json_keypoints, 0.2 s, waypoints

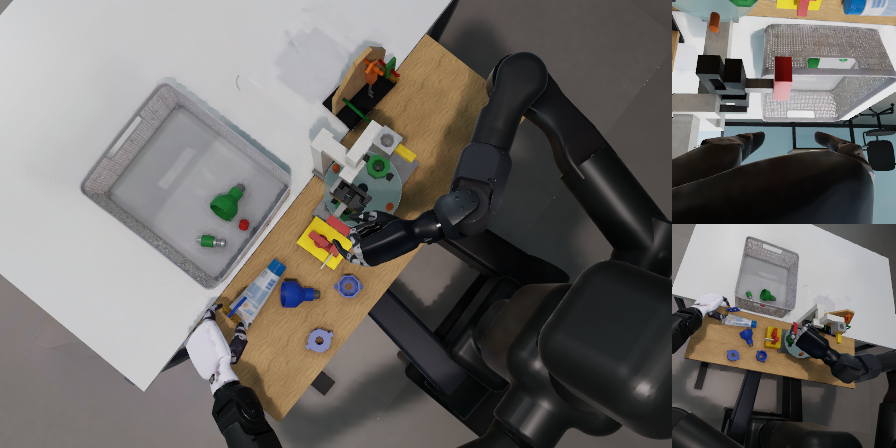R 403 43 262, 75 7 -66, -8 100 2, 43, tips -30 92 161, -35 152 177, -32 94 110, -52 98 108, -68 101 103. L 493 306 75, -1 -54 -84, 99 -11 6, 45, tips -7 106 161, -6 173 167, 9 105 109, 27 109 111, 48 115 108. Camera 356 140 1351, 6 -8 -99, -81 -59 0
{"right": {"points": [313.1, 34.6, 341.2, 405.6, 11.1, 262.0, 400.9, 74.0, 262.9], "thumb": [-30.4, 91.9, 161.4], "index": [-34.8, 151.9, 176.5], "middle": [-31.9, 93.9, 110.4], "ring": [-51.7, 97.7, 107.6], "little": [-67.6, 101.1, 103.0]}, "left": {"points": [494.0, 370.7, 176.5, 524.9, 302.5, 77.2, 460.4, 310.0, 73.4], "thumb": [-6.7, 105.6, 160.7], "index": [-5.9, 172.9, 166.7], "middle": [9.1, 105.5, 109.0], "ring": [27.3, 109.5, 110.8], "little": [47.8, 115.2, 108.1]}}

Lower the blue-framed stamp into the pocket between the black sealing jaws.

{"right": {"points": [312.9, 64.0, 330.9, 402.8, 37.6, 248.3, 397.6, 106.9, 249.7], "thumb": [-30.4, 92.1, 161.4], "index": [-34.8, 151.6, 176.5]}, "left": {"points": [479.9, 358.9, 170.3, 488.5, 288.0, 73.3, 468.7, 290.0, 72.1], "index": [-5.8, 172.5, 166.8], "little": [47.8, 115.2, 108.0]}}
